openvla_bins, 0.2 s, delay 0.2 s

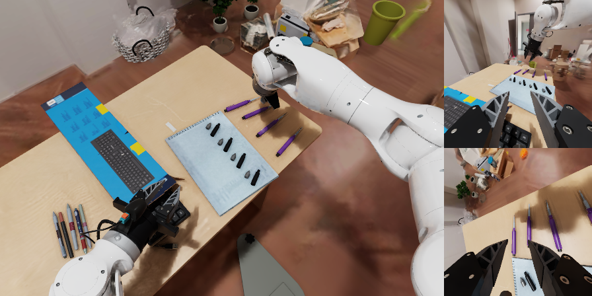R 109 -165 867, -4 8 100, 40 91 -6, 40. L -120 89 645, 41 -59 69, 90 37 -22, 35. Camera 763, 0 -53 -85

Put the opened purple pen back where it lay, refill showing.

done
